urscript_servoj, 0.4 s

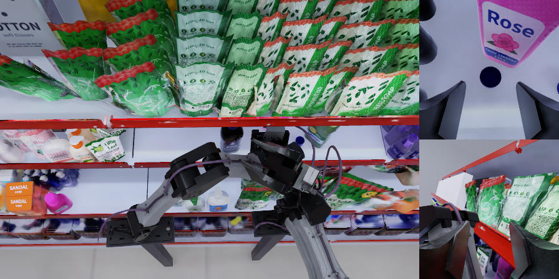R joints 12 8 7 65 -37 29, 91 -90 386, 21 66 72, 80 -54 26, 53. L joints -72 127 79 1 -56 -43, 278 -200 42, 91 -10 -41, -10 -100 2, 65. Camera -232 28 1178, 42 -3 -91, -7 -100 0
servoj([0.2164, 0.1442, 0.1248, 1.1381, -0.6458, 0.5068]) # right
rq_move(101) # right
servoj([-1.2509, 2.2116, 1.3777, 0.0093, -0.9786, -0.7531]) # left
rq_move(63) # left

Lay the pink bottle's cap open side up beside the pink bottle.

servoj([0.2030, 0.1381, 0.1232, 1.1425, -0.6754, 0.5282]) # right
servoj([-1.3262, 1.9241, 1.0064, 0.3290, -0.8611, -0.5761]) # left
rq_move(0) # left
